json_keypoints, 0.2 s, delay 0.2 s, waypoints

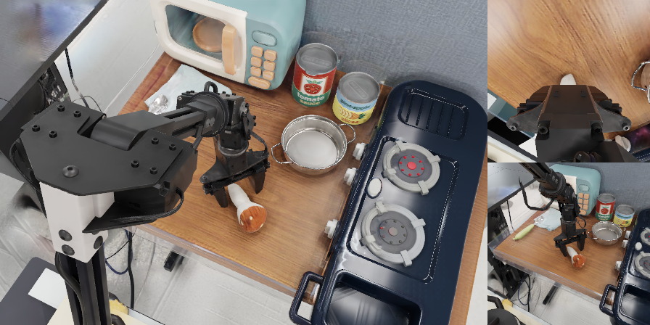R 286 8 28, -11 -13 -99, 80 -60 -1, 44. Camera 17 -136 615, 46 23 -86, 45 -89 0
{"arm": {"points": [299.1, 23.8, 146.1, 260.9, 27.6, 28.0, 311.7, -10.7, 27.5]}}

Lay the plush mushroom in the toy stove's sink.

{"arm": {"points": [297.4, 23.4, 139.7, 259.2, 28.0, 21.6, 309.3, -11.3, 21.1]}}
